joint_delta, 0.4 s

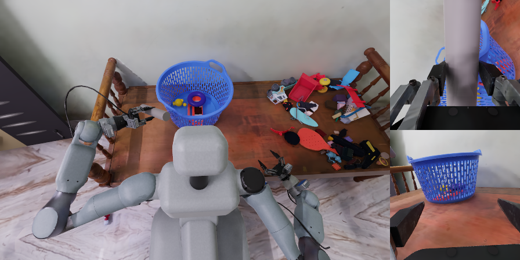R joints -145 64 82 111 75 27 -72, 189 -382 161, 83 55 6, 55 -83 -7, 101. L joints -31 19 46 -122 -51 -25 50, 359 197 375, 45 -87 -21, -54 -8 -84, 42. Camera -196 26 1117, 51 -3 -86, -6 -100 0

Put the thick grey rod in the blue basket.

R468578484485470520508501 L486342446561574594520458
